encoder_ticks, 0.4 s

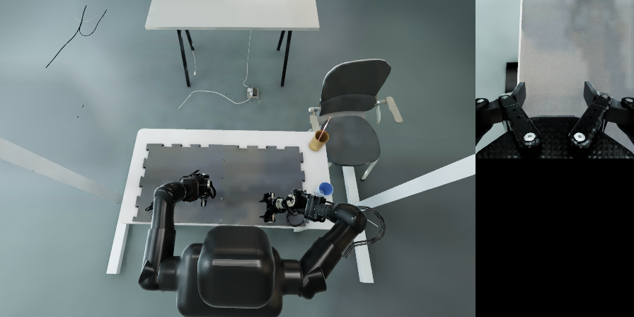R joints 75 -41 -24 95 53 -10 -23, 275 -130 109, 0 50 -87, 100 0 0, 75. L joints -88 0 52 -65 -80 28 23, 345 181 31, 0 9 -100, 100 1 0, 8. Camera 72 -31 1303, 38 3 -93, 3 -100 -1
2905,1581,1773,3130,2649,1936,1787,75,1052,2048,2636,1312,1140,2367,2306,8

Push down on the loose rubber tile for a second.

2905,1581,1773,3130,2649,1936,1787,76,996,2089,2634,1232,1136,2373,2293,7
